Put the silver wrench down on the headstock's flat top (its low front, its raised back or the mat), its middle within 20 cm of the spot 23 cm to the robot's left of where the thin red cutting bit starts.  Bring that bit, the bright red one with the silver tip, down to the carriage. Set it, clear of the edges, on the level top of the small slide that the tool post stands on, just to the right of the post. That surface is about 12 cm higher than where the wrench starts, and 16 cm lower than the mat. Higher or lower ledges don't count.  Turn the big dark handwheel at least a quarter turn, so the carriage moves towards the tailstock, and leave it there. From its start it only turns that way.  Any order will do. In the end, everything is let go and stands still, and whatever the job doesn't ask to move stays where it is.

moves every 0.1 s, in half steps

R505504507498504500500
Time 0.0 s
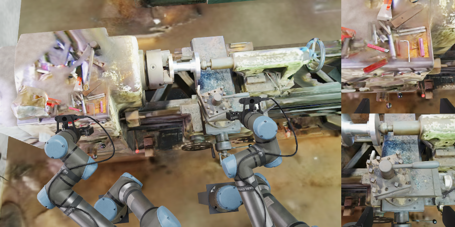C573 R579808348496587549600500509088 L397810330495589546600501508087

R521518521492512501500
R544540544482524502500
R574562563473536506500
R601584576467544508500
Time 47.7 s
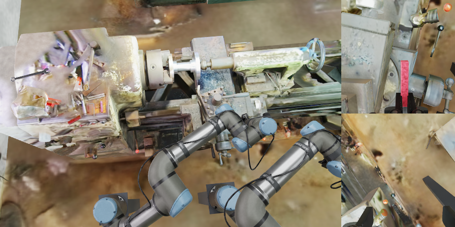C573 R677827300500600500458500409088 L598871350492597525529526408009

L499638710504490503491
L490600644502492500491
L491552567
L498512516
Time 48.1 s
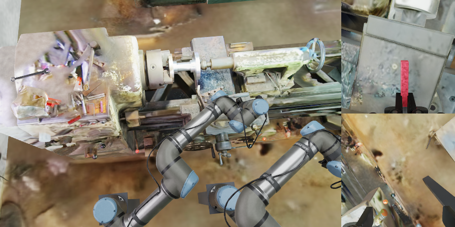C573 R677827300500600500458500409088 L597887373491596525533527410009

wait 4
L497506508
L492514517
L489520523
L490524517
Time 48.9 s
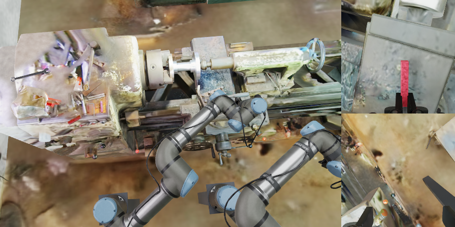C573 R677827300500600500458500409088 L596889376491596526533527410009

L492524511
L495522505
L497518504
L498512502
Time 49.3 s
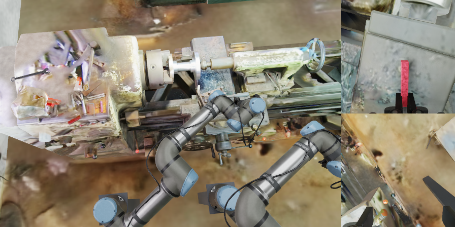C573 R677827300500600500458500409088 L595892377491596526533527410009

L498508502
L498506502500500502514
L500504502500500502513
L500504500500500502513
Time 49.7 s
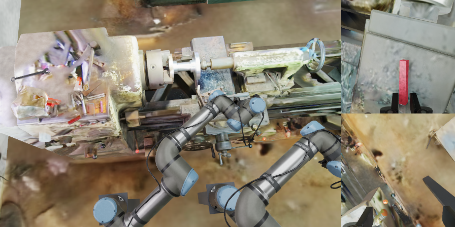C573 R677827300500600500458500409088 L595892377490596526533527410020

hold
L500504498
L498504500
L498504500
L498504500
L498504500
L500504500
L500504500
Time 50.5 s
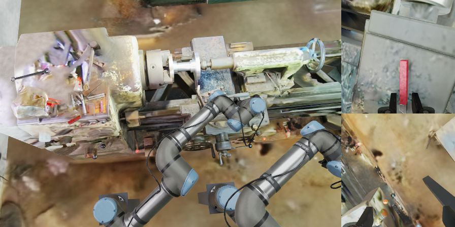C573 R677827300500600500458500409088 L595892377490596526533528410022

L499494494500500500512
L500484488500500500512
L500474482500500500510
L504468482
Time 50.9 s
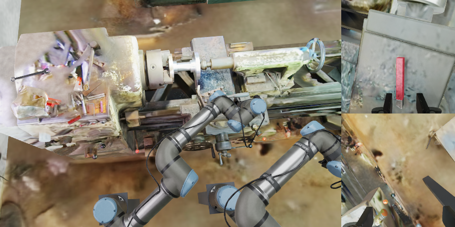C573 R677827300500600500458500409088 L595890375490596526533527410034

L502470488
L502474486
L500474482
L501472476
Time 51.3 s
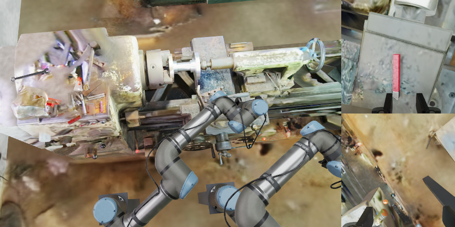C573 R677827300500600500458500409088 L595885372490596526533527410033

L499472476
L500480486
L499490492
hold
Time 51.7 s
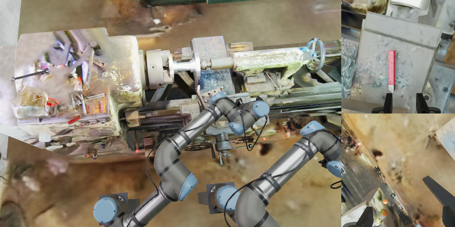C573 R677827300500600500458500409088 L596883369490596526533527410033

hold
hold
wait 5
L500502500
L501504496502506500500
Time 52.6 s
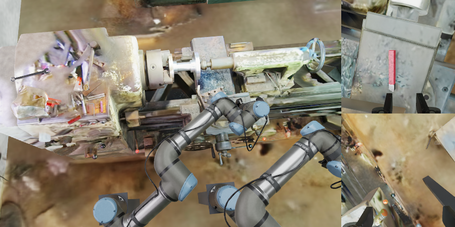C573 R677827300500600500458500409088 L595883369490596526533528410033

L503508492504512501500
L504512486506518503500
L502514482508522503500
L499518476510526503500
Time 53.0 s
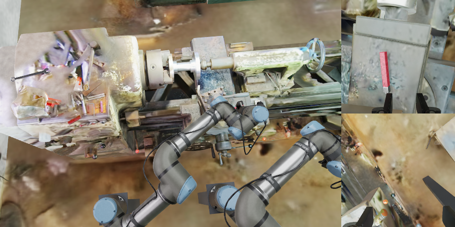C573 R677827300500600500458500409088 L596885367492595530522531408033

L496520467514530504500
L491522460515534506500
L484522451515536508500
L475524444517538510500
